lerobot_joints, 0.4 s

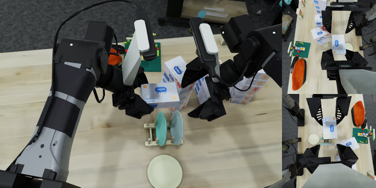R joints 11 96 97 -82 -39 -75, 296 -69 223, -2 64 -77, 100 0 -2, 84. L joints -16 98 100 -79 40 68, 305 35 238, 0 -67 -74, -100 -2 2, 56. Camera 19 90 768, 49 -5 -87, -11 -99 0
{"right_j1.pos": 11.2, "right_j2.pos": 96.3, "right_j3.pos": 96.7, "right_j4.pos": -82.2, "right_j5.pos": -39.0, "right_j6.pos": -75.4, "right_grip.pos": 90, "left_j1.pos": -16.3, "left_j2.pos": 97.5, "left_j3.pos": 100.3, "left_j4.pos": -78.6, "left_j5.pos": 40.3, "left_j6.pos": 67.9, "left_grip.pos": 60}

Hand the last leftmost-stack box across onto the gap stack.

{"right_j1.pos": 11.3, "right_j2.pos": 96.5, "right_j3.pos": 97.7, "right_j4.pos": -82.6, "right_j5.pos": -39.8, "right_j6.pos": -75.6, "right_grip.pos": 90, "left_j1.pos": -16.5, "left_j2.pos": 97.4, "left_j3.pos": 100.5, "left_j4.pos": -78.7, "left_j5.pos": 41.0, "left_j6.pos": 67.9, "left_grip.pos": 45}
